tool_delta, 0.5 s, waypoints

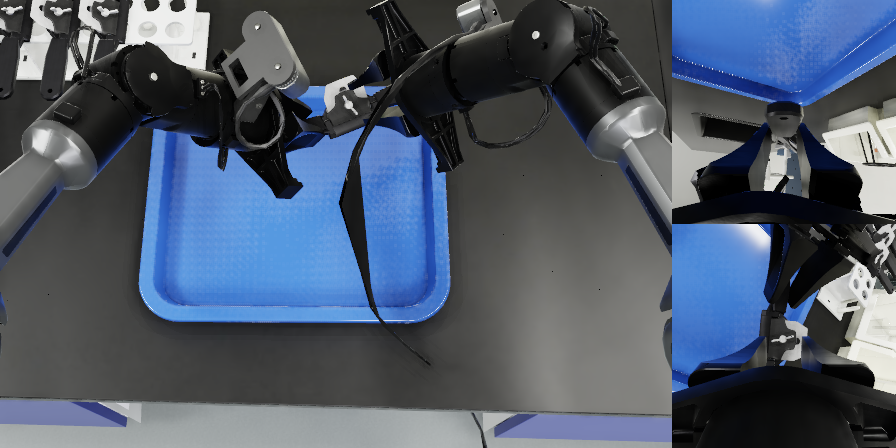R 35 681 388, -63 75 20, -42 -54 73, 31. L -30 715 377, 67 70 25, -42 8 90, 23. Camera 846, 0 94 35, 100 0 0

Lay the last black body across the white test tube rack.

R489443458511475439499 L500500500500500500477
